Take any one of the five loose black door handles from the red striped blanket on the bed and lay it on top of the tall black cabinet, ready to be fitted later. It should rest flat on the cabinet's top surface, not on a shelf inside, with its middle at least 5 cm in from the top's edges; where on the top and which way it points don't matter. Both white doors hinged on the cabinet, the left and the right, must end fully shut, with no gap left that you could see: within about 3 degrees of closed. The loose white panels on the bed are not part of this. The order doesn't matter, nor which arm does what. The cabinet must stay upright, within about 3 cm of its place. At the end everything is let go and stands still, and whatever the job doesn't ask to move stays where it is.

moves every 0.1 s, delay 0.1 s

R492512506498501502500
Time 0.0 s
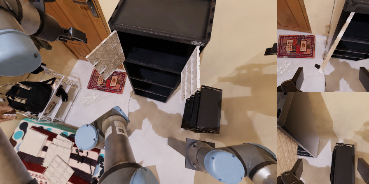C570 R602580308506585552599503484088 L426586339510588546599497484088

R472541518492502507500
R446577529484504512500
R431600528478506514500
R432598517477508512500
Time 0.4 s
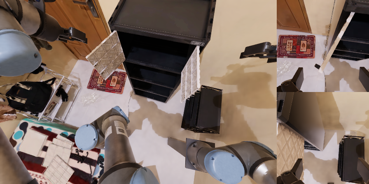C570 R594592313501590544598508481088 L426586339510588546599497484088

R452572505483506507500
R476535500492503503500
R494509500
hold
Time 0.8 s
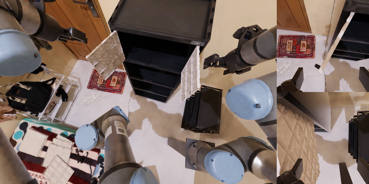C570 R575620317493597524595514472088 L426586339510588546599497484088

hold
hold
L497505508
L490520528499501499500
L484542552498503498500
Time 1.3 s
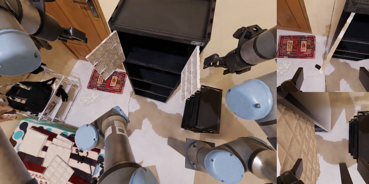C570 R575620318493597524595514472088 L426587340510588547599497484088

L484563568497504498500
L490573570497504498500
L497570559497504498500
L501551538498503499500
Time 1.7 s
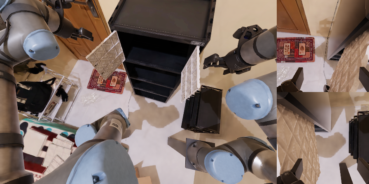C570 R575620318493597524595514472088 L421608363514589543598495480088

L502526517
L501508504
L500501500
hold
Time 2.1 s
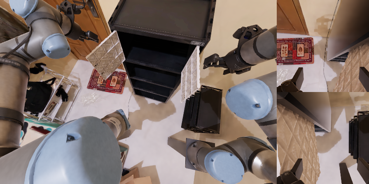C570 R575620318493597524595514472088 L421617370515589542597494478088

hold
R497503500 L503505497
R493506500 L506509495
R489507501 L509511492
R488506501 L511508491
R487503501 L512504489
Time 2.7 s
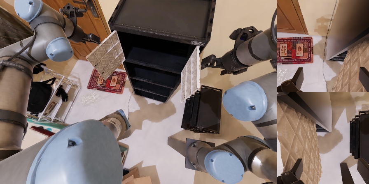C570 R573621318493597524595514472088 L423620369515590542597494478088

R487502500 L512502489
R486501501 L512500489
R487501502500501500500 L512501489
R487500503501501499500 L513500490
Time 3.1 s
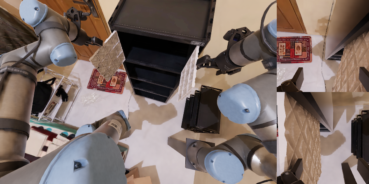C570 R568622318493597524595514472088 L427621365515590542597494478088

R487499504 L513500490
R487499504502501499500 L514500491
R487500504503502499500 L514500491
R488500505503502499500 L515500493
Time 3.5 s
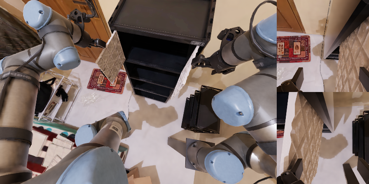C570 R563622320494596526595514470088 L432621361515590542597494478088

R488500505503502498500 L515500494
R488500506503502498500 L516500495500499499500
R487499507504502498500 L516500495
R489500507504502498500 L516499496501499500500
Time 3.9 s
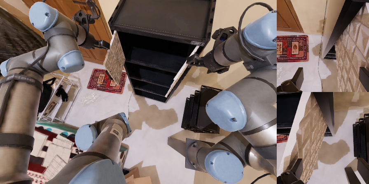C570 R558621322497595530594513468088 L437621359515589542597493479088

R489501507503502498500 L516500496
R490501507504502498500 L516500497502499500500
R489501508504502498500 L516500498
R490500509504503498500 L516500499
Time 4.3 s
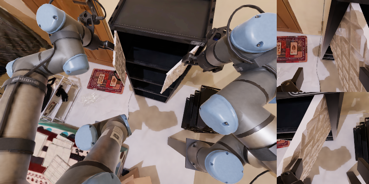C570 R554621324500594534593512467088 L443621358515589543598494480088

R490500510504503498500 L516500500501499500500
R491500510504503498500 L516500501502499500500
R491499511504502498500 L516500502502499499500
R493501510504503497500 L516501503502499499500
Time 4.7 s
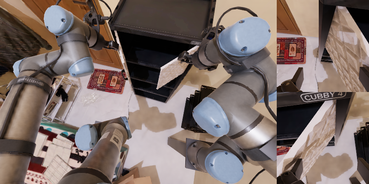C570 R551621328503592539593512464088 L448620358515588545598494481088

R493500511504503497500 L516501503
R493499512504503498500 L516501504501498500500
R493500512504502498500 L516500505501499500500
R494499513504502498500 L515499507502499500500
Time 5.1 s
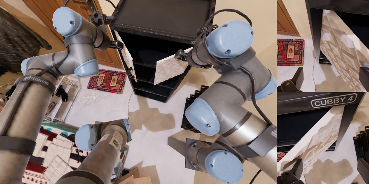C570 R548621332507590543592511461088 L454621359514587547598493482088

R494500512504502498500 L514499508502499500500
R496500513503502498500 L514499509
R496499513503502498500 L514499509502499500500
R497499514503502498500 L513499510
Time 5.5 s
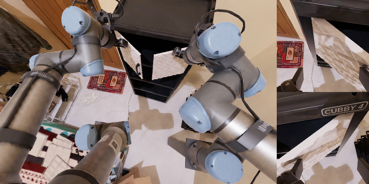C570 R547621336510588547591511460088 L459621361514586549598494483088

R497500513503502498500 L512500510502499500500
R497499514503502498500 L512500511
R498499514502502498500 L512499512
R499499514 L511499513501499499500
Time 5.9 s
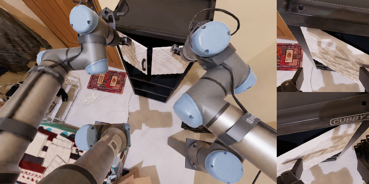C570 R546621340514586549590510458088 L463621365513585550599494484088

R500500514502501499500 L510500513
R501500513 L509499513
R501499513 L509499514
R502499511 L507499513
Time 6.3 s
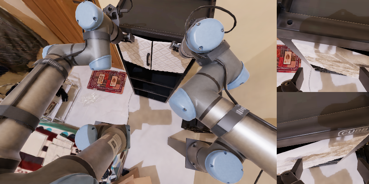C570 R545621345515585551590510457088 L467621369514585551599493485088

R501500509 L506500511
R501500505 L503499507
R501500503 L502499504
R500499500 L500499500
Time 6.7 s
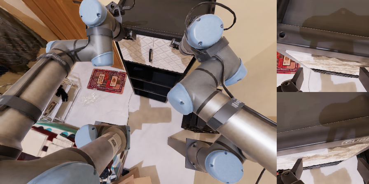C570 R546621349516585551590510457088 L469621373514585551599493485088

R499500497 L499499498
R498493488 L494492490
R499487479 L489486483
R499477466 L482477472
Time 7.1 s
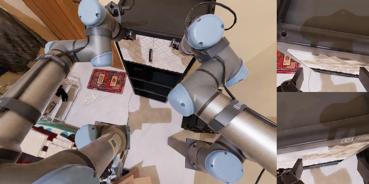C570 R546621348515585551590510457088 L468620372514585551599493485088

R499473459 L478473466
R499475463 L479474469
R500481472 L484480476
R500491486 L493491488
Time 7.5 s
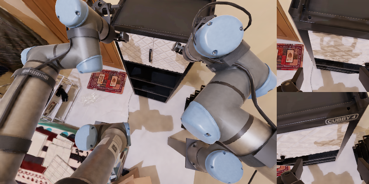C570 R545611334515585551590510457088 L461611361514585551599493485088

R500495494 L497496495
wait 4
L497501502500499500500
L487506510500496500500
L471513520499492500500
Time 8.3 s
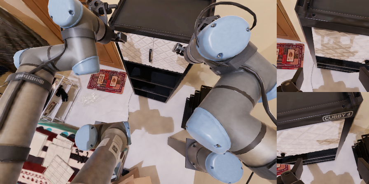C570 R545609332515585551590510457088 L459609359514585551599493485088

L453522531497487499500
L435530537496483498500
L417537542495479497500
L398546541495475497500
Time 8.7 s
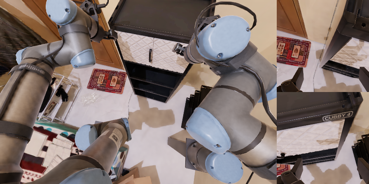C570 R545609332515585551590510457088 L445616368508586550600492499088

L381555536494472497500
L364565525494468496500
L408544512496479497500
L401550501496477497500
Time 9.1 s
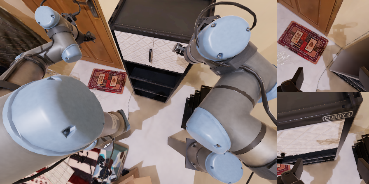C570 R545609332515585551590510457088 L399637382494590544592489537088

L383562489495474496500
L394557488496476496500
L393562473496475496500
L382573454496471496500
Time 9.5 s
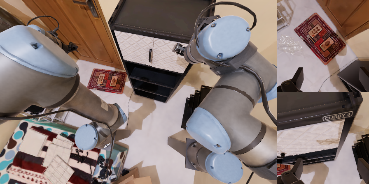C570 R545609332515585551590510457088 L363656379486592536578487562088

L394568456496474496500
L401570441497474495500
L399581419497470494500
L409575425497473494500
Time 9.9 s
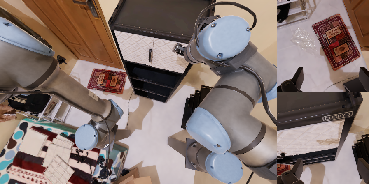C570 R545609332515585551590510457088 L326681361481594527553487584088

L423577413497473495500
L429586394497470494500
L438578402497472494500
L456576399498473494500
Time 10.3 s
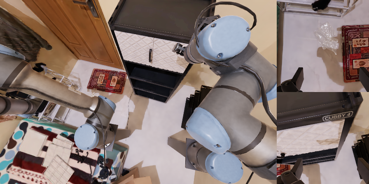C570 R545609332515585551590510457088 L295712326480597515516488598088

L468583385498470494500
L472575396498473495500
L490572399499474495500
L504577393499472495500
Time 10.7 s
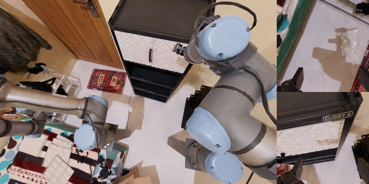C570 R545609332515585551590510457088 L284738291483598507484490598088

L506570403500475495500
L519565413500477495500
L530566413500475495500
L528560422500478495500
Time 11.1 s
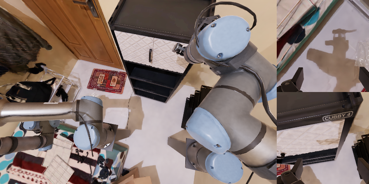C570 R545609332515585551590510457088 L287763256487599502454492588088

L535554434500479495500
L542553439500479495500
L561568424500472494500
L559557442501476495500
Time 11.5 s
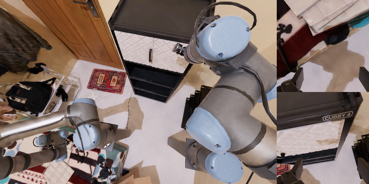C570 R545609332515585551590510457088 L299782233493600500432496574088

L553547456501480496500
L544537469501483497500
L534527479500488498500
L521516488500492498500
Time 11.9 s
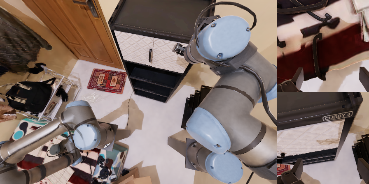C570 R545609332516585551590510457088 L319802214499600500414499551088

L509507495500497499500
L502502499
hold
hold
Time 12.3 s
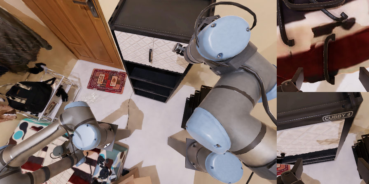C570 R545609332516585551590510457088 L323804212500600499412500547088

hold
L503505500500500500460
L505510500500500500460
L505514499500500500460
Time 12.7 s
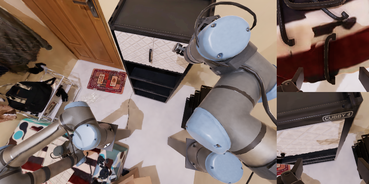C570 R545609332516585551590510457088 L324805212500600500412500547079

L503515499500500500467
L502515499500500500482
L501515500500500500491
L501514500
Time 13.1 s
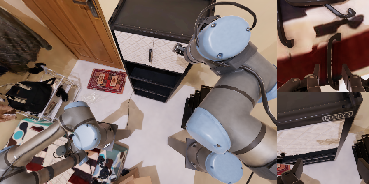C570 R545609332516585551590510457088 L325811212500600500412500547038

L500515500
L500514500
L499512500
L500507500500500500488
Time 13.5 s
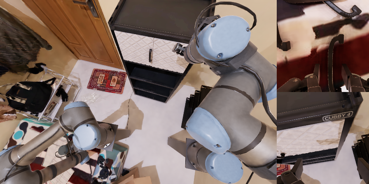C570 R545609332516585551590510457088 L325816212500600500412500547038

L500503500500500500488
L500501500500500500462
L500500500500500500473
L500500500500500500475
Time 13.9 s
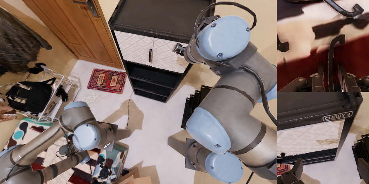C570 R545609332516585551590510457088 L325817212500600500412500547026

L500500500500500500490
L500500500500500500492
L500499500500500500492
L500491500500500500492
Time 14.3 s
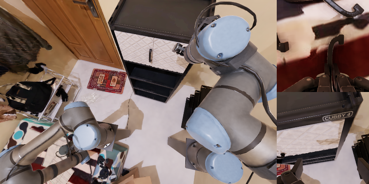C570 R545609332516585551590510457088 L325817212500600500412500547008

L500483500
L499469499
L498460499
L498456499
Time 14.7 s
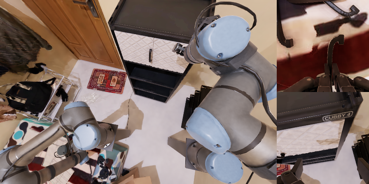C570 R545609332516585551590510457088 L326810212500600500412500547008

L498457499
L499467499
L499475499
L499488499
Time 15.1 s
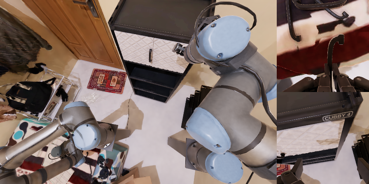C570 R545609332516585551590510457088 L325797212500600500412500547008

L499494499
hold
hold
L495490508500502500492
L491480516500504500492
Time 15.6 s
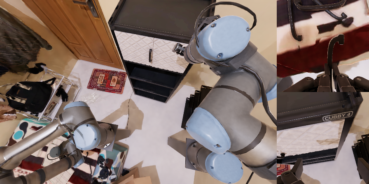C570 R545609332516585551590510457088 L325794212500600500412500547008

L487465530500507500492
L486457535500508500492
L487450541500509500492
L489449541500509500492
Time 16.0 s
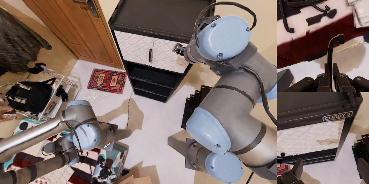C570 R545609332516585551590510457088 L321782222500600500416500554008

L494449542500510500492
L496448542500510500492
L501448542500510500492
L503447542500509500492
